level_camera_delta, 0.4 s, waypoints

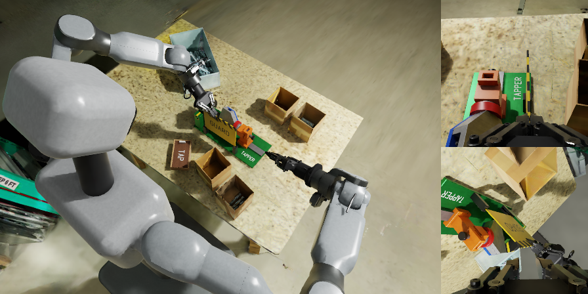R 175 894 519, -63 38 67, -71 -64 -30, 23. L -8 975 726, 55 70 -45, -63 0 -78, 3. Camera 1143, 0 85 52, 100 0 0

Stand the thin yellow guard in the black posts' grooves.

R500500500500500500502 L503507497504500506497
